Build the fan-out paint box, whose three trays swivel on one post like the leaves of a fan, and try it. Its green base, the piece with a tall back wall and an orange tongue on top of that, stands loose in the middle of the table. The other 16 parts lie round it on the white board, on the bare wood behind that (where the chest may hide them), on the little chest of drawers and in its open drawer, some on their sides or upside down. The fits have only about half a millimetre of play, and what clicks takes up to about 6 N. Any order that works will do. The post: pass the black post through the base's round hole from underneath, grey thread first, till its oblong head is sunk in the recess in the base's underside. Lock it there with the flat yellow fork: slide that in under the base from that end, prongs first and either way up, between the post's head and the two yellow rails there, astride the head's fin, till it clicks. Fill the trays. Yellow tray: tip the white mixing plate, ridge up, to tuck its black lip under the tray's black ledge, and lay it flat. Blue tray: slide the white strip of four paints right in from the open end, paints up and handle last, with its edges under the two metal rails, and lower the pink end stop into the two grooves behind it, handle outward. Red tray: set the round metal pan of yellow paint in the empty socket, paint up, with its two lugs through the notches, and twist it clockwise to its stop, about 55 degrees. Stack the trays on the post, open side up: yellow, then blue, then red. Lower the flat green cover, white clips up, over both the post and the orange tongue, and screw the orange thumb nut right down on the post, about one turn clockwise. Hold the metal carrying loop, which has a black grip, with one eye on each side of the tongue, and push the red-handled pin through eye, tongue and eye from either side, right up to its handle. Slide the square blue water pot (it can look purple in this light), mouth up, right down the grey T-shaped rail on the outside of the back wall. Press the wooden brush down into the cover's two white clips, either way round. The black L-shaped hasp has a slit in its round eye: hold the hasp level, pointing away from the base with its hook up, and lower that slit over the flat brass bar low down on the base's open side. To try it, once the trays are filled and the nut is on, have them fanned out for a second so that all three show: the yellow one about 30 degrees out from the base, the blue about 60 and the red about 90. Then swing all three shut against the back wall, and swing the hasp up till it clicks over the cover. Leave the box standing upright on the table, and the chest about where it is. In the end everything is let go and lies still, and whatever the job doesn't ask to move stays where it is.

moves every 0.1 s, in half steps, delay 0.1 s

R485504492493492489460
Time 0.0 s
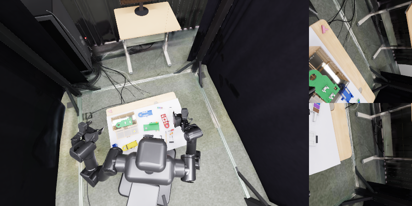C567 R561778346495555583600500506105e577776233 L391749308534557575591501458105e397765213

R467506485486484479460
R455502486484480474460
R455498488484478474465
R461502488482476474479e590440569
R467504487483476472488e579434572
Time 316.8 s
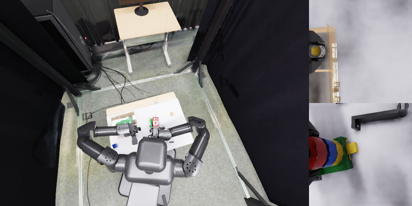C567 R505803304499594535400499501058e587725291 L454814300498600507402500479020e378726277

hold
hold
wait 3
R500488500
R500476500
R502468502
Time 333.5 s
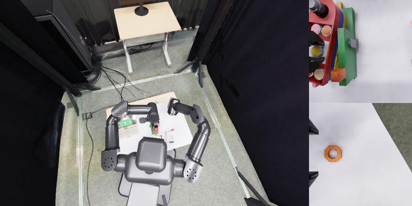C567 R545805349499600500476500403058e578697297 L506800319509600499490502600019e437710312

L500500498502530500500e508460501
L498500500502532502500
L496500500502532502500
L496500500502530500500
L496502498500530500500
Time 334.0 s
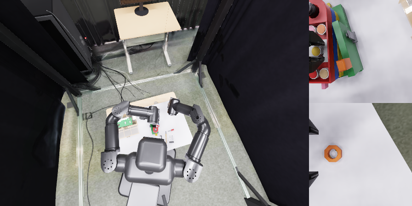C567 R545805349499600500476500403058e578697297 L507800319509600497518501598019e438703312

L496502498500530502500
L496500500500532502500
L496500500500532502500
L496502500502530500500e494490499
L496502498502530500500e492496499
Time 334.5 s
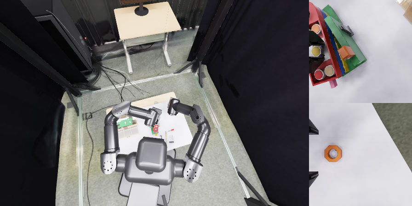C567 R545805349499600500476500403058e578697297 L507800320507600495545501589019e438698312

L496500498500516500500
L496502498
L494502499
L494502499
L494502499
L494502499
L494502499
L496500498
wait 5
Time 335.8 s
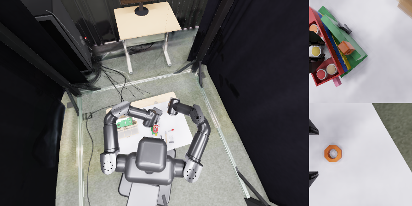C567 R545805349499600500476500403058e578697297 L506800319507600495551501586019e437698312

hold
L500502500500500502514
L500502500500500502505
hold
hold
hold
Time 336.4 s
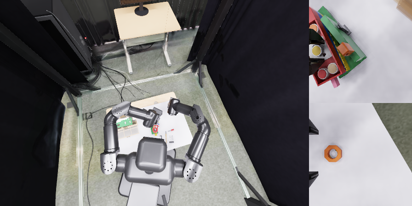C567 R545805349499600500476500403058e578697297 L506800319506600495551502586024e437697312

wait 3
L502486500
L500474500
L502466502
L500468502
L500468502e484494498
L490476501500496500500e476500500
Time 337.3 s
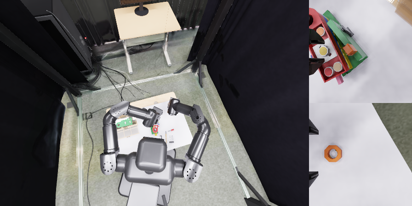C567 R545805349499600500476500403058e578697297 L505794320505600495551502586024e435694311

L482484498500492498500
L474488497500492500500
L474486499500492500500
L476484500500492500500
L476484500500492500500
